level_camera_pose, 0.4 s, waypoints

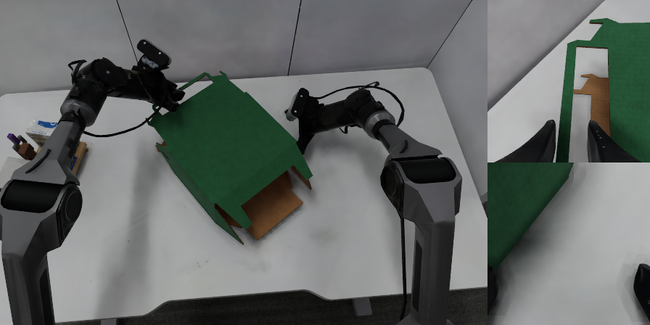R 102 827 511, -67 71 22, 31 0 95, 98. L -159 713 544, 50 74 44, 68 -3 -73, 22. Camera 845, 0 89 45, 100 0 0
R525707378433571522531500595098 L460678386550574544568497427022

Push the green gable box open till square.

R526707378433571523532500595100 L470671374549576543566499425036
